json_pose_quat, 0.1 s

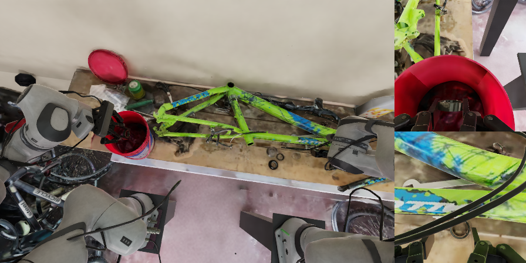R 380 -438 51, 32 8 -95, 14 -99 -3, 56. L 296 426 198, 0 -53 -85, -100 -1 1, 35. Camera 103 100 1007, 29 4 -96, 15 -99 0
{"right": {"position": [0.380, -0.438, 0.051], "rotation": [0.028, -0.984, -0.065, -0.162], "gripper": 0.056}, "left": {"position": [0.296, 0.426, 0.198], "rotation": [0.196, 0.683, -0.677, 0.192], "gripper": 0.035}}

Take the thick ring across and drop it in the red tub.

{"right": {"position": [0.377, -0.446, 0.048], "rotation": [0.013, -0.985, -0.071, -0.156]}, "left": {"rotation": [0.197, 0.682, -0.677, 0.193], "gripper": 0.000}}
